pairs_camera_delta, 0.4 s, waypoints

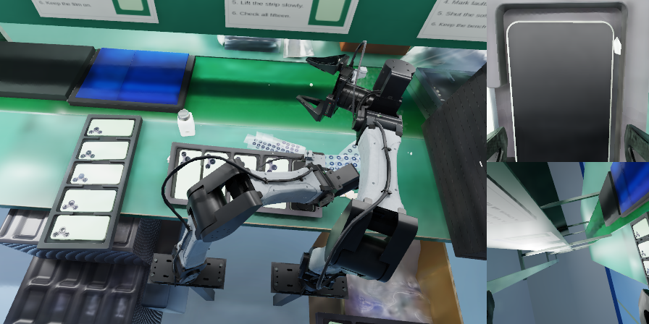R 151 -192 659, -83 -45 32, -8 67 73, 98. L 187 67 846, 3 -6 100, 100 8 -3, 80. Camera 832, 1 -51 -86

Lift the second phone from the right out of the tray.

R: position x=+0 y=+0 z=+0 grip=+1 | L: position x=-98 y=-5 z=-25 rotation rx=+4.8 ry=+5.0 rz=-1.9 grip=+5
